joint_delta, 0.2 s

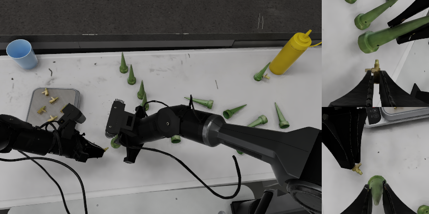R joints 49 97 -54 40 26 -58, 213 44 105, 13 57 -81, 97 -23 -1, 13. L joints -7 89 -29 -65 58 77, 188 103 83, -6 -75 -66, -60 -50 62, 7. Camera 2 5 718, 44 -11 -89, -8 -99 9

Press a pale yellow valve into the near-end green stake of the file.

R500500500500500500487 L476504484485487484493
